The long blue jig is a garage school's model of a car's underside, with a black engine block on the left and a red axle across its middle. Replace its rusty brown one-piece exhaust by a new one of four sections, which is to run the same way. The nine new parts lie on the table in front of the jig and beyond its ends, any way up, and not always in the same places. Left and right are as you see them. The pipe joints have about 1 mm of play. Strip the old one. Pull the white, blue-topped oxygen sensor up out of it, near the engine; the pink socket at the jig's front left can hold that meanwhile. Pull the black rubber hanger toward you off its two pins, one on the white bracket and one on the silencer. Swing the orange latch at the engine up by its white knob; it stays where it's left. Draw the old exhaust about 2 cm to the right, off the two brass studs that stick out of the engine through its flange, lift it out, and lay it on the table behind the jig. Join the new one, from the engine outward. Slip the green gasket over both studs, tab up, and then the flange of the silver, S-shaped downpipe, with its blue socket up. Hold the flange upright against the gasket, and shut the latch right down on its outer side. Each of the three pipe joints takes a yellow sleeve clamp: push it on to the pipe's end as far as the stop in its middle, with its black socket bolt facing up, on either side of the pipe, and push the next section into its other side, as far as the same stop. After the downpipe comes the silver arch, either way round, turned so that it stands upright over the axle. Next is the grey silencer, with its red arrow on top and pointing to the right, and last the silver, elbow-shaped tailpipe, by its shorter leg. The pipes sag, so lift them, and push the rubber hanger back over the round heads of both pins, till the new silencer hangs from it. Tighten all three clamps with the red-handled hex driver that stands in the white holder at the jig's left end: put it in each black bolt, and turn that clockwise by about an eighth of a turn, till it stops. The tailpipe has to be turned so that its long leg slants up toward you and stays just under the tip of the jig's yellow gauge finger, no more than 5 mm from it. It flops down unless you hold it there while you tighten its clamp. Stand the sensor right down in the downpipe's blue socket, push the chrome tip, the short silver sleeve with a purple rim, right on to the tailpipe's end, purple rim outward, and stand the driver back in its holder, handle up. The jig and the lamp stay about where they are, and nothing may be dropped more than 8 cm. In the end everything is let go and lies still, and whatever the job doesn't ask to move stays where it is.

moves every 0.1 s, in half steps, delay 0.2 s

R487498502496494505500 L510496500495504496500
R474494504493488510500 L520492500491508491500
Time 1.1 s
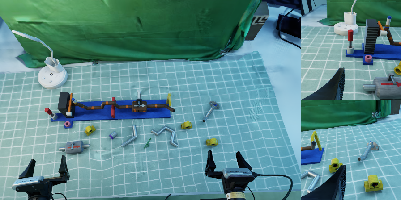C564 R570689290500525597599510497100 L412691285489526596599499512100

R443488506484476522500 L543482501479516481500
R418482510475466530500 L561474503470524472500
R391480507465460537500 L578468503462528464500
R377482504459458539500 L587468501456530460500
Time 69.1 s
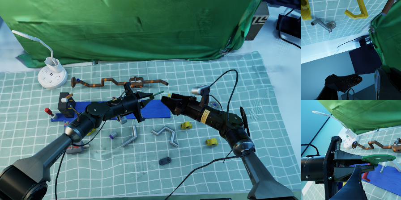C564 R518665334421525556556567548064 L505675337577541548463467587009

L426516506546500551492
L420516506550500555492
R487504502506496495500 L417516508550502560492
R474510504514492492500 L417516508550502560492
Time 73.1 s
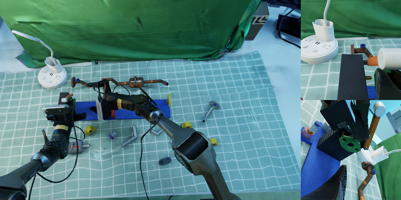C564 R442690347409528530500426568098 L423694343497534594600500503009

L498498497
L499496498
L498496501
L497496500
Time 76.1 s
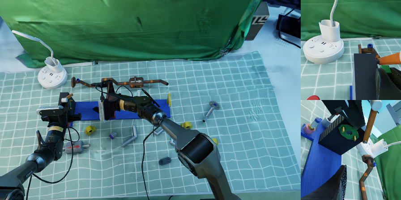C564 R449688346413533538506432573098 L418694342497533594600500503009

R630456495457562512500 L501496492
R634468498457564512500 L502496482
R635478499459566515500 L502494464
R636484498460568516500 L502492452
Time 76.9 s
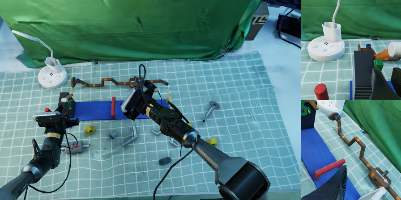C564 R489677344447548570563467570098 L418690335497531595600499504018

R634526495472570520495 L504508495
R633530493476570517495 L503508498
R632540492476572517486 L503508498
R629544491478572514488 L503508498
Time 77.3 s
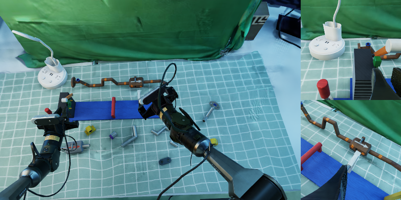C564 R509681343471555578588484544095 L418690333497531595600499504018

R629552491478572511483 L503506498
R629558488478574511488 L502504499
R627564488479574508484
R624572485478576504489
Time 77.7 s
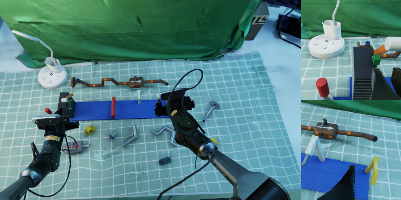C564 R528687342497563578599493509073 L418690333497532595600500503018

R620582485477574499485
R617582485479574495489
R608576486483570493487
R599570488485566493491
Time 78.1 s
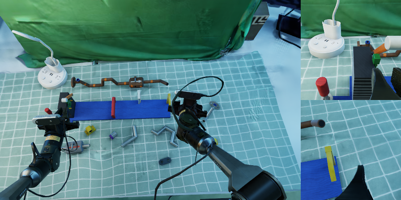C564 R549701340529572563594491466051 L418691333497532595600500503018

R585562488487558492490
R573556489489550491494
R557544491491540491494
R547538491493532493500
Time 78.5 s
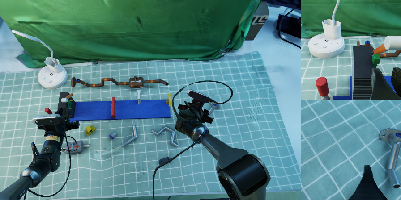C564 R560710339548574548581484444040 L418691333497532595600500503018

R536528492495524494500
R531524492497520495500
R524518492498516497500
R520512493498514497500
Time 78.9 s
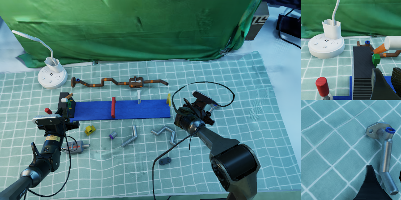C564 R565715339556573539573480435037 L418691333497532595600500503018

R515508494499510498500
R513504493499508498500
R513504493499506498500
R513504493499506498500
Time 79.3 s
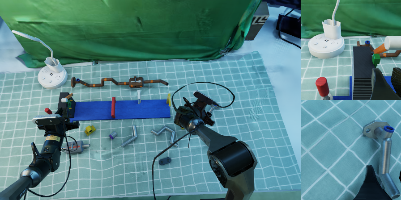C564 R566716339557573537571479432037 L418691333497532595600500503018

R513504493499506498500
R511502495
R506502495
R502502496
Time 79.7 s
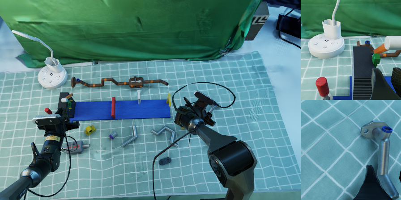C564 R568716339558573536569478431037 L418691333497532595600500503018

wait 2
R506506501
R511512505499498498500
R519520509499496498500
R523528515500492497500
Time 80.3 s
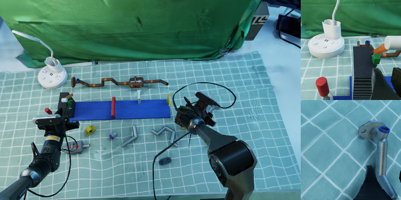C564 R569717338559573534568478430037 L418691333497532595600500503018

R522528516500490497500
R517526517499492498500
R509520513500492500500
R504514512501494502500
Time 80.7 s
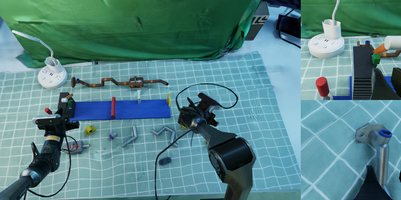C564 R573721340560572534568476431037 L418691333497532595600500503018

R499508508501494502486
R497506507501494502486
R496504505501494502493
R496504505
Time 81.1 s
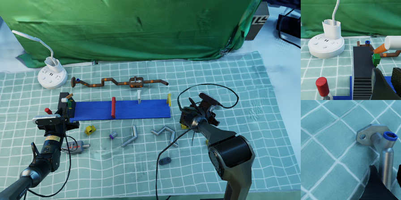C564 R574722341560572535569476431025 L418691333497532595600500503018

R495504503
R495504503
R497502502
R497502502500498500496
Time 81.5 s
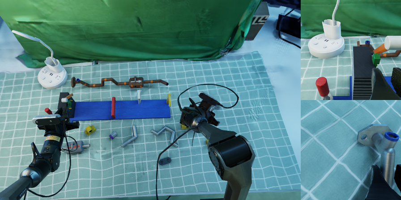C564 R574723341559572536570477432024 L418691333497532595600500503018

hold
hold
hold
hold
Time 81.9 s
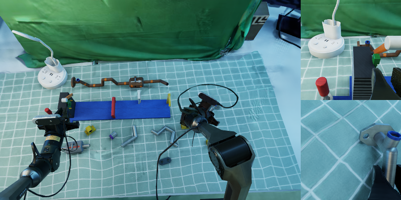C564 R574723341559572536570477433021 L418691333497532595600500503018

hold
R500498500500500500485
R498498501500500500485
R498498501500500500492
R500498500500500500492
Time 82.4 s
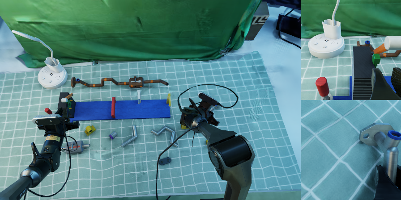C564 R574723341559572536570477433015 L418691333497532595600500503018

R500498500500500500492
R500482500
R500466500
R500454500
R502442499
R503454500
R503470500
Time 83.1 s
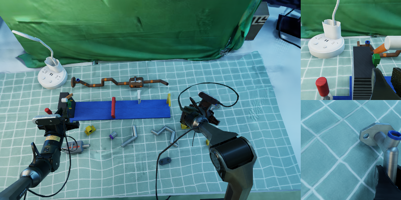C564 R573719341558573536571476433015 L418691333497532595600500503018

R503482498
R503484498
R502484499
R502484499
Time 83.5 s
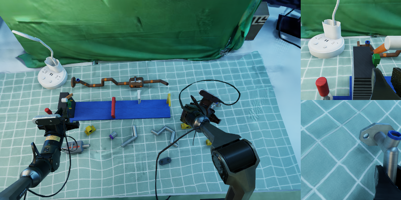C564 R573717341558573536571476433015 L418691333497532595600500503018

R503488500
R501492502
R501496502
hold
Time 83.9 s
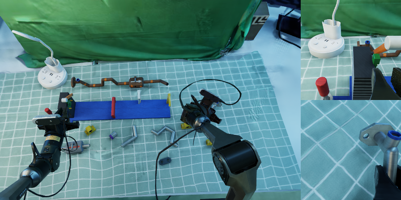C564 R573716341559572536570477433015 L418691333497532595600500503018

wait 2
R486490501502494503490 L500496490497502500500
R473480500505486506490 L500492480494504499500
R440460502510468510490 L501482467490508500500
R411448503513452515490 L504478458488512501500
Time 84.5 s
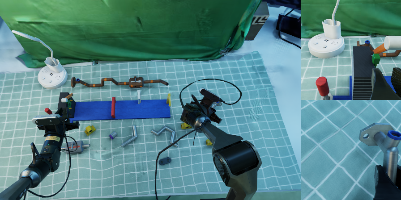C564 R573713341558572538571479433015 L419690332498533594600500502018

R385442504516436518490 L504476465486514501505
R373440508517430517490 L505476477484514502506
R364444506516426516490 L502478496484512502508
R359450505518426514490 L499476508487510502505
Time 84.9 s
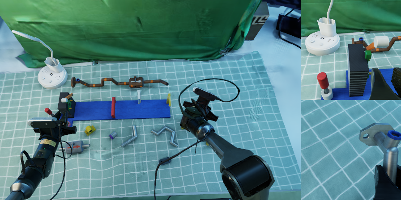C564 R558702342538572558588492453015 L420686326505540592600499495023

R353454505517424513490 L497476520490508503506
R347456504515424511490 L496478525491508501500
R342464503516422508490 L494482529493506500500
R336468502516422508490 L494492529493504500500
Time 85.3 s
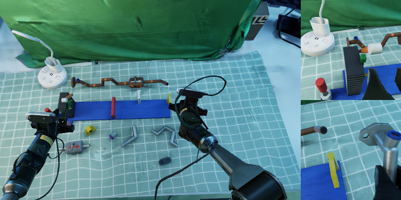C564 R536694343507568573599501489015 L421681329510545589599501488031

R330470504519422509490 L498496521494502499500
R325476503519422506490 L499498516
R321494501518422504490 L498502511
R318506497517422503490 L497502507
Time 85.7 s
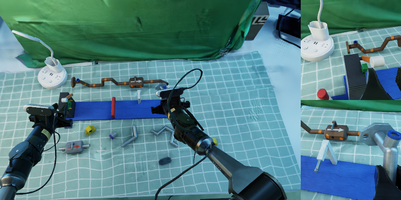C564 R512688345474560576596505529014 L420679332512547588599501486031

R319518495516422506490 L496502505
R319526492516424506490 L496502505
R324536491517426507490 L496502505
R327544489517428507490 L498502504
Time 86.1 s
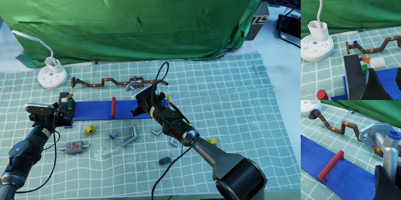C564 R484689346445553565577502564014 L420679333512547587599501486031

R339548488519432509490
R349552485518436512490
R367552482518444512490
R383550481517450513490
